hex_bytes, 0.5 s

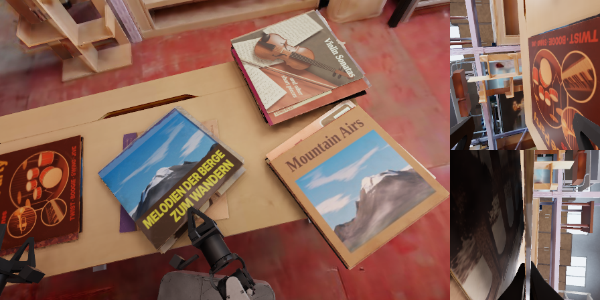R -155 666 112, -55 14 82, -7 -99 12, 4. L -584 611 51, 0 27 96, -1 96 -27, 90. Camera 725, -10 92 39, 99 10 0

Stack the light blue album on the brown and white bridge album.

8027F180280F7FF802FFF80080080080080080000E
